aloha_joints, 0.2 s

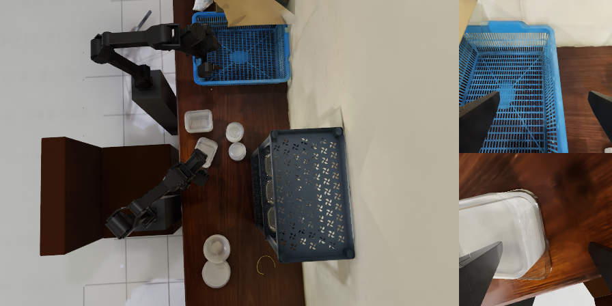R joints 41 86 48 -35 -4 78, 218 -101 40, 17 23 -96, -58 -76 -29, 86. L joints 0 71 73 -45 0 1, 353 303 269, 74 -1 -67, -1 -100 0, 86. Camera 358 -190 1363, 1 11 -99, 100 -6 1
[-0.002, 1.232, 1.280, -0.783, 0.005, 0.010, 1.00, 0.708, 1.496, 0.831, -0.618, -0.071, 1.362, 1.00]

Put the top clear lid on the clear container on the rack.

[-0.002, 1.232, 1.280, -0.783, 0.005, 0.010, 1.00, 0.689, 1.418, 0.742, -0.533, -0.098, 1.360, 1.00]
